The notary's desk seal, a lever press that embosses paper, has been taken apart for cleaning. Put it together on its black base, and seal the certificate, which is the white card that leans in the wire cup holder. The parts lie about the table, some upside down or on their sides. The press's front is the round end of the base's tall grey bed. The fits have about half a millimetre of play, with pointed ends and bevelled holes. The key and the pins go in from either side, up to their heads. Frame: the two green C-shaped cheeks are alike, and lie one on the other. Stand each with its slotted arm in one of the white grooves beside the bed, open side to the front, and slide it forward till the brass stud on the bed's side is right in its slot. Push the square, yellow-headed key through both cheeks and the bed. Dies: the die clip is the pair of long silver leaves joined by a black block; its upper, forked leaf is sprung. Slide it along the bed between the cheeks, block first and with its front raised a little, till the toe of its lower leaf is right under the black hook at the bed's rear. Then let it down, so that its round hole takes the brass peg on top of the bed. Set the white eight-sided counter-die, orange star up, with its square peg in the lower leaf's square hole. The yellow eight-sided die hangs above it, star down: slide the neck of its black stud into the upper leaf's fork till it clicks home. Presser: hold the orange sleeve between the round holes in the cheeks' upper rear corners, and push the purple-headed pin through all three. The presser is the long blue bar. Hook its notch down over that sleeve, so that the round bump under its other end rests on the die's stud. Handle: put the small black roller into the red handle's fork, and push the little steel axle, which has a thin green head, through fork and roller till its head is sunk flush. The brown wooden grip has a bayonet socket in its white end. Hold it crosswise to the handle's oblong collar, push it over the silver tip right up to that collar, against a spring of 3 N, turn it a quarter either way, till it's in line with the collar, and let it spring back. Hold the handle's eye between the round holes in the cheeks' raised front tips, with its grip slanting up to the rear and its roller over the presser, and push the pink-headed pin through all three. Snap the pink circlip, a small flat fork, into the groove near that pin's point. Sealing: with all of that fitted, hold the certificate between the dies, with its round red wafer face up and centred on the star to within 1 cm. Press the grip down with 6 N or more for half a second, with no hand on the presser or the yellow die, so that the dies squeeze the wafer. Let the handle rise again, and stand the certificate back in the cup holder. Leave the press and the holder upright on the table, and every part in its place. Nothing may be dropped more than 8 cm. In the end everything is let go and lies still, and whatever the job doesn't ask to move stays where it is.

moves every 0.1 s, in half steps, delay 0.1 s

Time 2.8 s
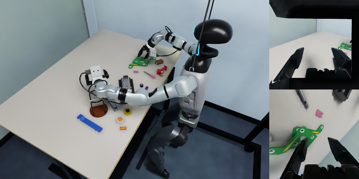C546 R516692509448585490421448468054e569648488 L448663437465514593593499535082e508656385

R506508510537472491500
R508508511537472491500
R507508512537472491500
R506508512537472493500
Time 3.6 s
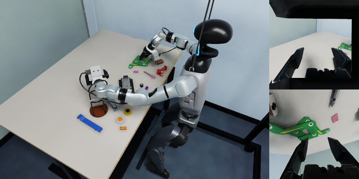C546 R518695511457590511437479425054e573648489 L448663437465514593593499535082e508656385

R503504512537472493500
R503508512527482495500
R497510512516490499500
R495512511509496500500
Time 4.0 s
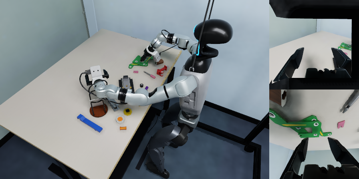C546 R519696512459589520449496414054e575648490 L448663437465514593593499535082e508656385

R495512511506498501500
R497506512
R498502508
R499500506
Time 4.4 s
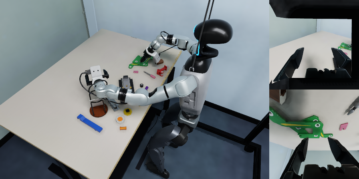C546 R518698513459588522451499413054e575649490 L448663437465514593593499535082e508656385

R497498505
R497498505
R497498505
R497498505
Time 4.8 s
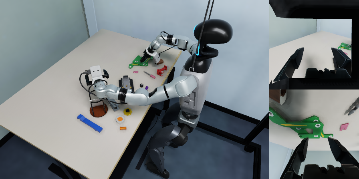C546 R518699513459588522451499413054e575649490 L448663437465514593593499535082e508656385

R498498504
hold
hold
hold
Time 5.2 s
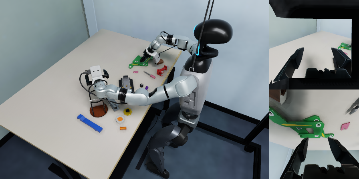C546 R518699514459588523450499413054e574649489 L448663437465514593594499535082e508656385

R492512503
R487524505
R486530507
R493526510
R494522508
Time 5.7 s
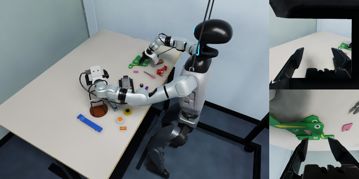C546 R516702514458588522450498413054e572651488 L448663437465514593594499535082e508656385

R497518507
R495518506
R497512505
R497514505
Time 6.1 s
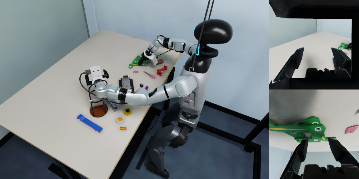C546 R514705515458588522450498413054e569652487 L448663437465514593594499535082e508656385

R497514505
R498512504
R500506504
R501502503
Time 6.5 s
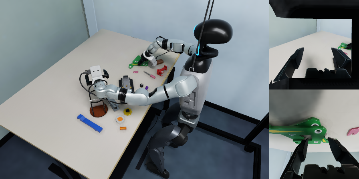C546 R514707515458588522450498413054e568653486 L448663437465514593594499535082e508656385

R502502501503500499460
R502502501503500499460
R501502498501500498460
R504502502501502498470
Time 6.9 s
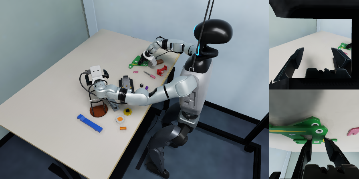C546 R513707515458588523451499413032e567653486 L448663437465514593594499535082e508656385

R504502502501502498470
R503502499500500500470
hold
hold
